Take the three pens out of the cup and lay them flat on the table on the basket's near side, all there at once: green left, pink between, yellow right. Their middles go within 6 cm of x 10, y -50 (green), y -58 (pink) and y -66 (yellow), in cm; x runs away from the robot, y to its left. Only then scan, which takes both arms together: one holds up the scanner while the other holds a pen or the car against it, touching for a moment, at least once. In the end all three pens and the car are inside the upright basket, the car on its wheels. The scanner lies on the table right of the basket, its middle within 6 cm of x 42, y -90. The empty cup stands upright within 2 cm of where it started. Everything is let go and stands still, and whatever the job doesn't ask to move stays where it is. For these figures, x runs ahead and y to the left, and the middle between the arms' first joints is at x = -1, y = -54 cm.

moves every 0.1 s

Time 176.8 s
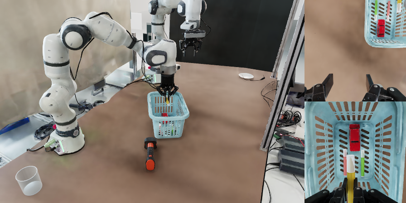C531 R522665526501600500600499509014e413558492 L560617585500600500400500492063e519554698

R504498499
hold
R499498501
R499498501
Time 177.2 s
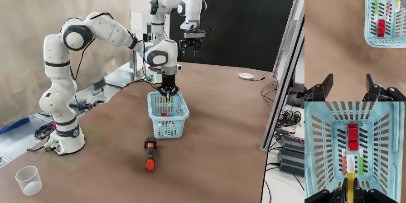C531 R523666526501600500600499507014e414558492 L560617585500600500400500492063e519554698

R499498501
R499498501
R498498501
R498498501
R499498501
R499498501
R499498501
R498498501
R498498501
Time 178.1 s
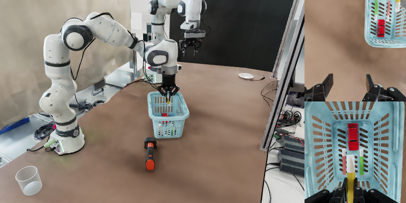C531 R523665526501600500600499507014e414559492 L560617585500600500400500492063e519554698

R499499502
R499499502
R499499502
R498499502
R498499502
R499499502
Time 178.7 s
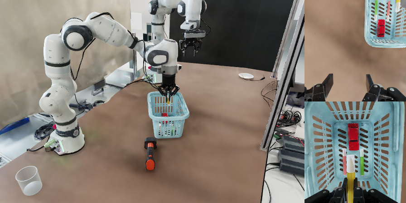C531 R523665526500600500600500507014e415559492 L560617585500600500400500492063e519554698

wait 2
R499511501
R499522501
R499536499
R500546498
R500545497
